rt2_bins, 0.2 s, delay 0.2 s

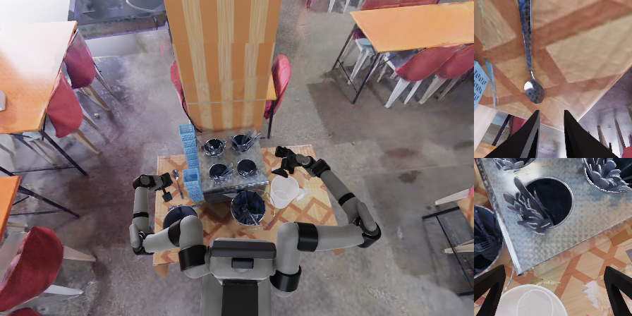R 464 -160 334, 20 69 -70, 97 -23 5, 89. L 440 415 106, 35 -5 -94, -41 89 -20, 21. Camera -121 23 1398, 50 0 -87, 4 -100 2

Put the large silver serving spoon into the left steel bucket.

0 128 128 128 128 128 128 0 132 126 119 135 128 129 195
